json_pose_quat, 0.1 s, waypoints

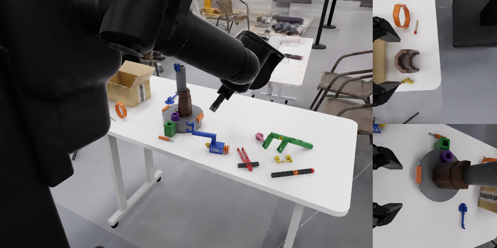R 550 -86 107, 2 50 -87, 99 13 10, 68. L 352 457 143, 0 1 -100, 2 100 1, 77. Camera -345 -555 631, 70 48 -52, 56 -83 -1
{"right": {"position": [0.550, -0.086, 0.107], "rotation": [0.159, -0.628, -0.734, -0.203], "gripper": 0.068}, "left": {"position": [0.352, 0.457, 0.143], "rotation": [0.001, 0.009, 1.000, 0.004], "gripper": 0.077}}

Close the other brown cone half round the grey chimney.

{"right": {"rotation": [0.161, -0.630, -0.732, -0.206]}, "left": {"position": [0.352, 0.456, 0.111], "rotation": [0.001, 0.008, 1.000, 0.003]}}
